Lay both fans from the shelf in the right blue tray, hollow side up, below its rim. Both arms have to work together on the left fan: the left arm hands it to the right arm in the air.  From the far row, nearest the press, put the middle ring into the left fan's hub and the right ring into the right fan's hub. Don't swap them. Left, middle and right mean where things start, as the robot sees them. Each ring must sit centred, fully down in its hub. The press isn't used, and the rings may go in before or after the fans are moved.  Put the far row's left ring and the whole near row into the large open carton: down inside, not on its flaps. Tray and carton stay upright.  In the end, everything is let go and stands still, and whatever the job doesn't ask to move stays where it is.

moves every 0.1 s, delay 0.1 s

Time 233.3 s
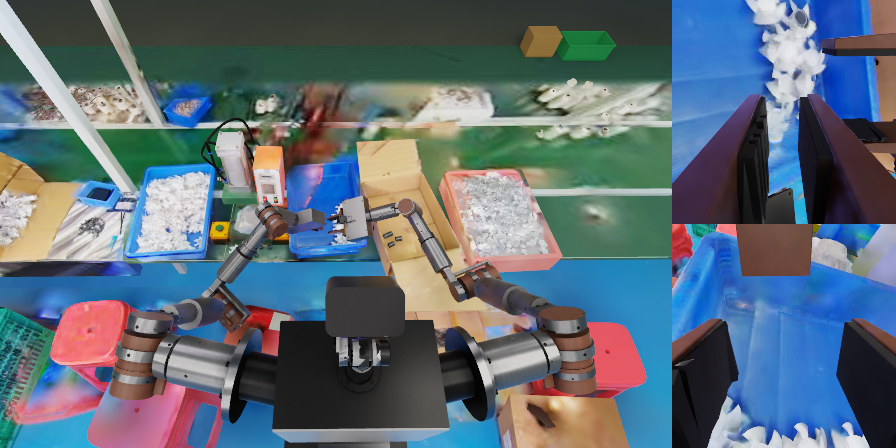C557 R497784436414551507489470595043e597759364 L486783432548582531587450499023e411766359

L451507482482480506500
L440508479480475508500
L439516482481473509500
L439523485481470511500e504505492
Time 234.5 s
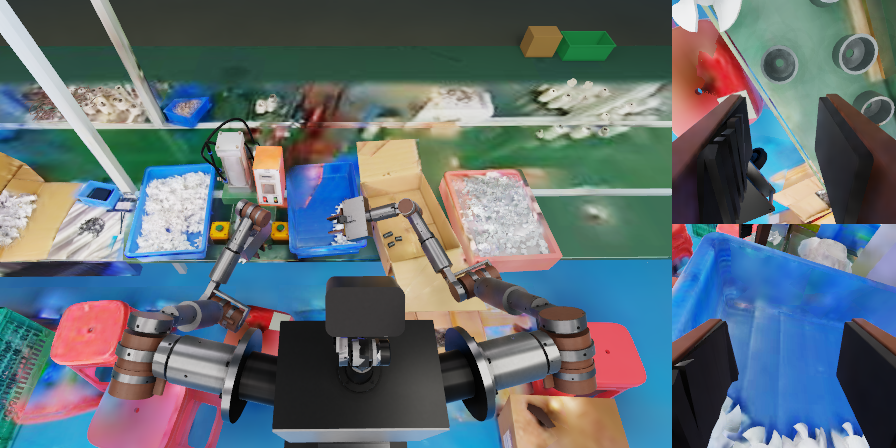C557 R497784436414551507489470595043e597759364 L431810422500600501548499588027e408769355

L496504500
hold
hold
hold
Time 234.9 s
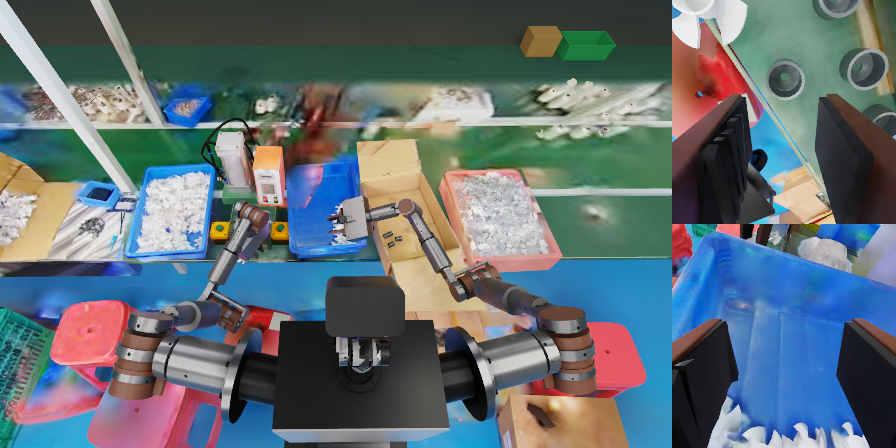C557 R497784436414551507489470595043e597759364 L430811422500600501548499588027e407769354

L497501502
L494503505
L495505503
L498507500
L500506500
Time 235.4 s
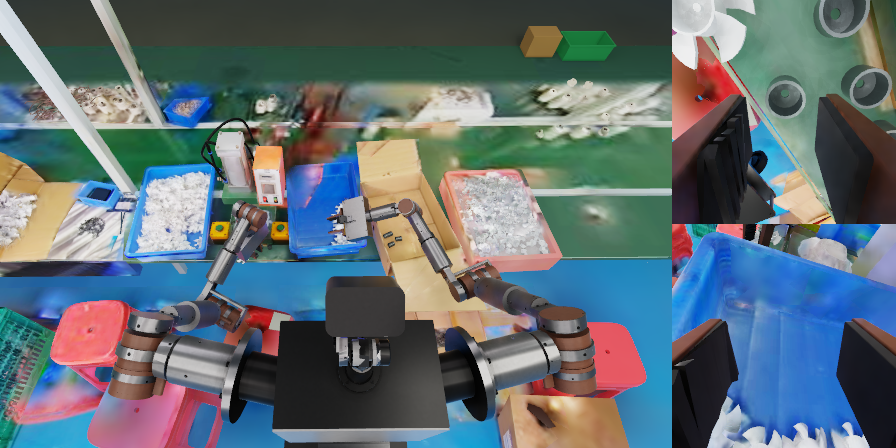C557 R497784436414551507489470595043e597759364 L428813423500600501548499587027e406769354

L500505500
L500503500
hold
hold
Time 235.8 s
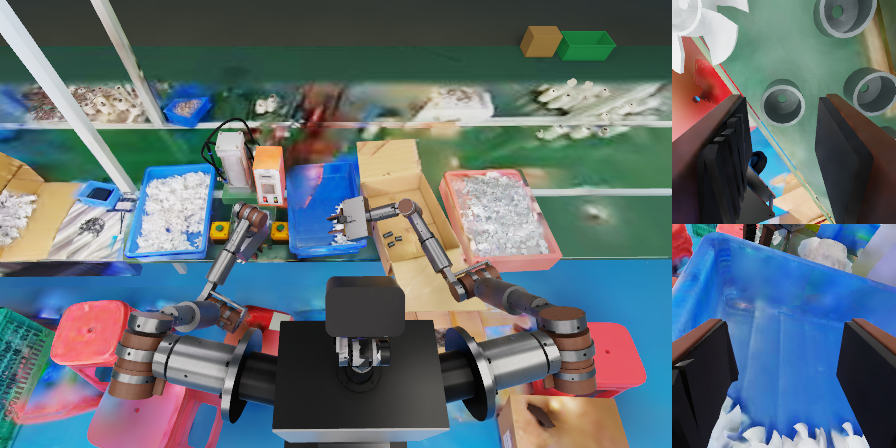C557 R497784436414551507489470595043e597759364 L428815423500600501548499588027e406770354

hold
L500501500
L500502500
L500502499
L500502499
L500502500499500500485
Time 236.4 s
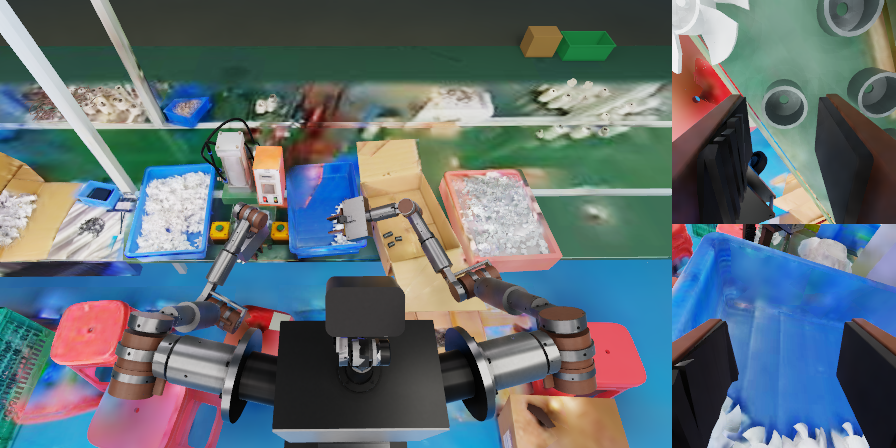C557 R497784436414551507489470595043e597759364 L428815423500600500548499588027e406770354

L500501500500500500485
L508484500502505498494
L516467499503510495494
L529457497507517491494
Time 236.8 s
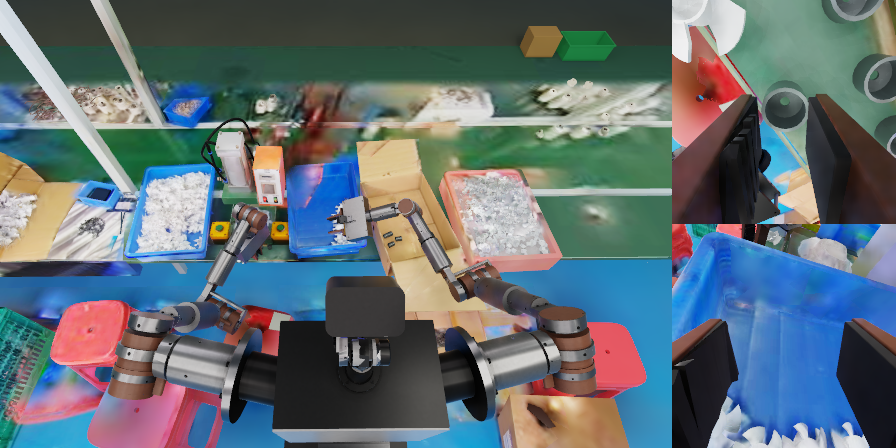C557 R497784436414551507489470595043e597759364 L430810422503600501554497584019e407770354

L541450497511524489504
L548452499513526489500
L551455502514527488500
L557468508516527489500e515498502
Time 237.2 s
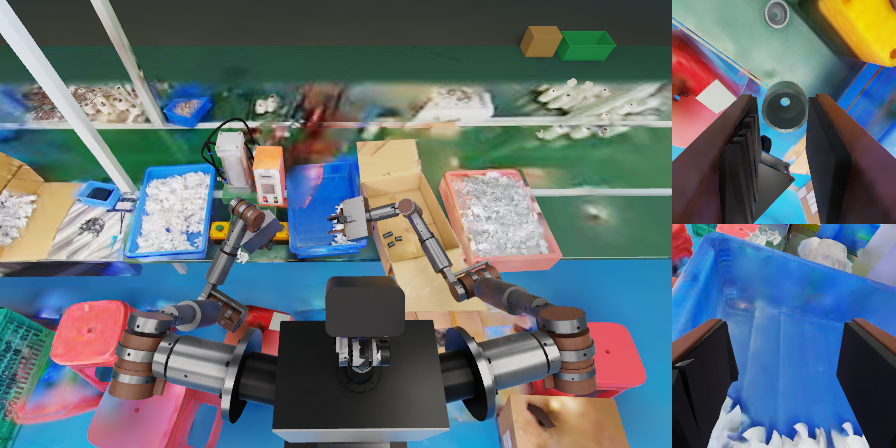C557 R497784436414551507489470595043e597759364 L450790422523596514580472554019e409768356

L562479514518526490500e515500500
L564490515518524492500
L563498519519522493500
L550501514515518495500
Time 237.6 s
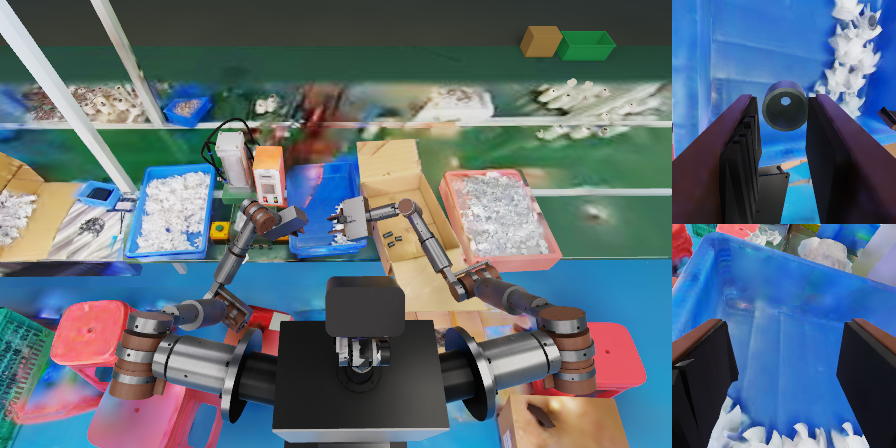C557 R497784436414551507489470595043e597759364 L479782431545584530587451508019e414767357

L539501511512513497500
L519501505506506499500
L504501500
hold
